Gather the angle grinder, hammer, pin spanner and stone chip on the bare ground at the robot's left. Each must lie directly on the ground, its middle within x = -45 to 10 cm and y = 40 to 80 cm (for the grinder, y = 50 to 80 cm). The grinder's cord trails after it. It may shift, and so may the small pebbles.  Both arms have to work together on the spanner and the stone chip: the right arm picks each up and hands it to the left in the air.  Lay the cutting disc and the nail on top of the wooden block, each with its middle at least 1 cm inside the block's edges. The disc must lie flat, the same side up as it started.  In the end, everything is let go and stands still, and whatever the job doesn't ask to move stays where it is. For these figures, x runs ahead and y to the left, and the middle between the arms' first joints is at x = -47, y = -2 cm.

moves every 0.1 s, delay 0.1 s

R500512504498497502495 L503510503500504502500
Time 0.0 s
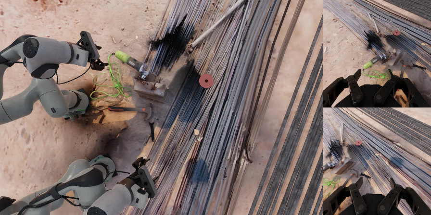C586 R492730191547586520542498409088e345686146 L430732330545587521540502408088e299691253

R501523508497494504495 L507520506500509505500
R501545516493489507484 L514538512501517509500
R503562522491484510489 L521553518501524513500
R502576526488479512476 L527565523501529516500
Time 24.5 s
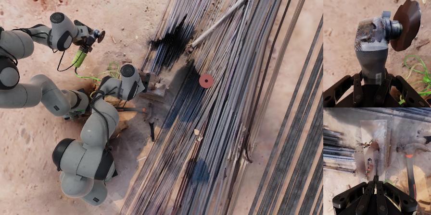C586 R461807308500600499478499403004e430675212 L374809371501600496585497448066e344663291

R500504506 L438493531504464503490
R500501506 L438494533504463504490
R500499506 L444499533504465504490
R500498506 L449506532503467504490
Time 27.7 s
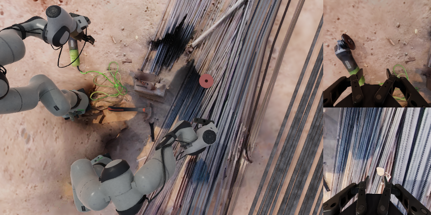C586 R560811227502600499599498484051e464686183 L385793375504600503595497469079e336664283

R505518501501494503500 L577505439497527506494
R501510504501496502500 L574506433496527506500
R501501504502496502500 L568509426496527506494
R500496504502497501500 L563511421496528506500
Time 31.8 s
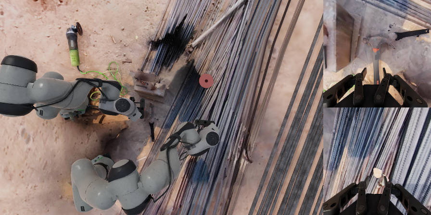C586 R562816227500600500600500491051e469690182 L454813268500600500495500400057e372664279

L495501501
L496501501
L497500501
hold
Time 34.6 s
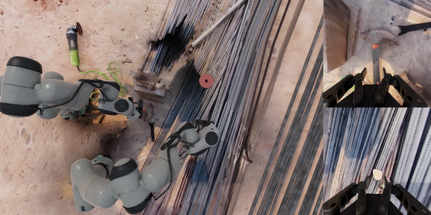C586 R562820227500600500599500487051e470692183 L451820269499600500495500400057e376665279

R508511505500503500500 L508522497
R508510505 L508521497
R508510505 L508521497
R508510505 L508522497
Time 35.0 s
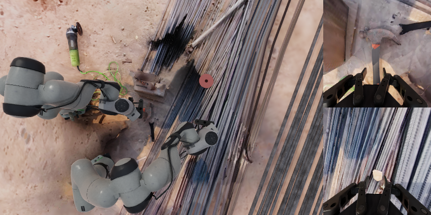C586 R561822227500600500599501487051e470693183 L450822269499600500495500400057e378665278

R508510505 L508521497
R508511505 L508519497
R508512505 L509516497
R508512505 L509514497
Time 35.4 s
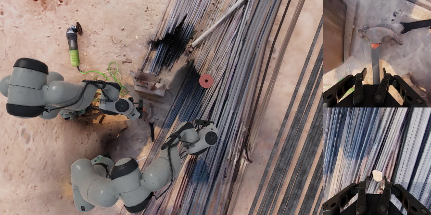C586 R562822227499600500599501487051e470693183 L450824269499600500495500400057e381666278

R508512505 L509513497
R508512505 L508512497
R508512505 L505511497
R508512505 L503508498
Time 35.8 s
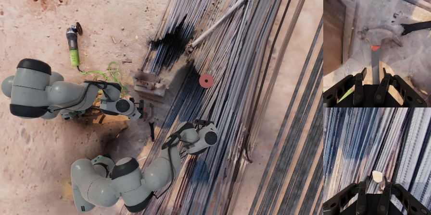C586 R561824227499600501599501486051e471694183 L452826268500600500495500400057e383667277

R508512504 L501504498
R508512504
R508513504 L499497500
R508513505 L498496501
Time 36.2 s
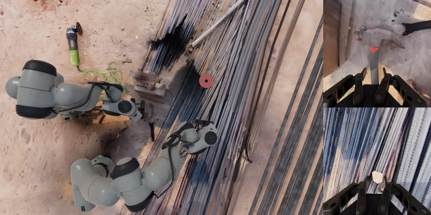C586 R561825227499600501599501486051e471695183 L453829268499600500495500400057e387669277

R508513505 L498496501
R508514505 L498496501
R508515504 L498496501
R507516504 L498496501
R507518504 L498496501
R507519504 L498496501
R507520504 L498496501
R507522504 L498497501
R500500500500500500500 L500500500
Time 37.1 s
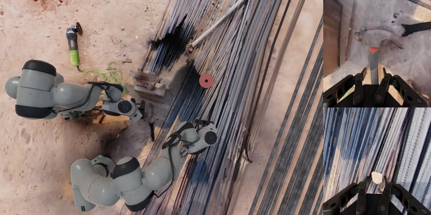C586 R562825227500600501599500486051e471695184 L453828267500600500496500400057e387669277

L500500500
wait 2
R500499500
R500497500
R500497500500500500460 L500501500500500500460
R500498500500500500460 L500501500500500500460
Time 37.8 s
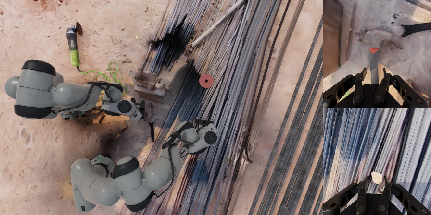C586 R562825227500600501599500486051e471695184 L453828267500600500496500400057e386668277

R500498500500500500460 L500501500500500500460
R499499500500500500466 L500501500500500500460
R498500500500500501468 L500501500500500500467
R498500500500500501468 L500501500500500500467
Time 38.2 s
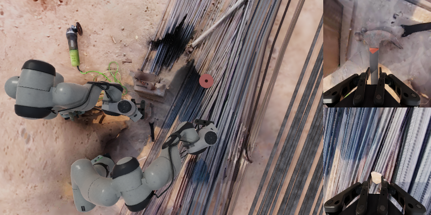C586 R562825227500600501599500486032e471695184 L453828267500600500496500400034e386668277

R498500499500500501468 L500501500500500500467
R499500499
hold
hold
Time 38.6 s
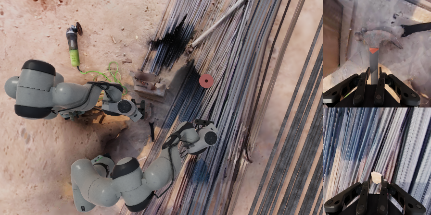C586 R562825227500600501599500486032e471695183 L453828267500600500496500400034e386668277

hold
R500491499 L500489500
R500482500 L500477500
R501468499 L500456500
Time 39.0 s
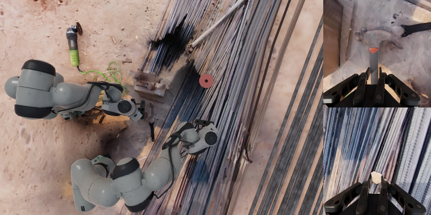C586 R562825227499600501599501486032e471695183 L453828267500600500496500400034e386668277

R501456499 L501435500
R501459499 L504427500
R500468499 L505429499
R499479500 L505440499
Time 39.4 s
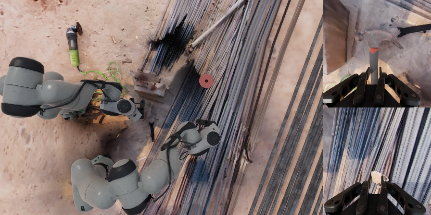C586 R562814227500600500599500486032e468690182 L452817268498600500496500400034e376665278

R498489500 L503454499
R498494501 L502465499
R498495501 L502475498
R498496501 L502477498
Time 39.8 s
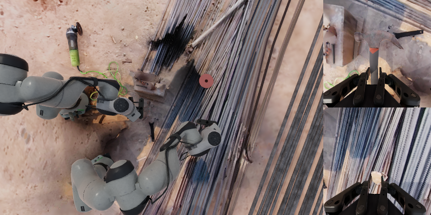C586 R563811227500600500599500486032e467688182 L453806268499600501496500400034e364662280

R498496501 L503478498
R498496501 L504476498
R498496501 L504475497
R498496501 L505473497
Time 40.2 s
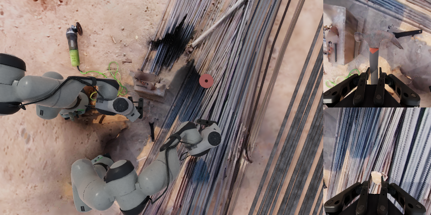C586 R562811227500600500599500486032e467688182 L452804268498600501496501400034e362662280

R498496501 L505473497
R498497501 L506476497
R498498501 L506479497
L507482497
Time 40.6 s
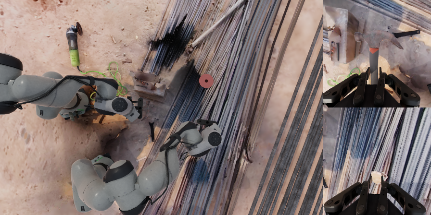C586 R562810227500600500599500486032e467688182 L452801268498600501496501400034e360662281

L506483497
L506484497
L506484497
L506485497
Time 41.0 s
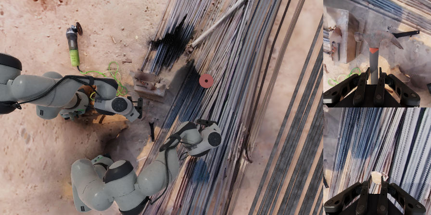C586 R562809227499600501599501486032e466688182 L452800268499600501496501400034e359662281

L505488497
L503493498
L501498498
L500502499
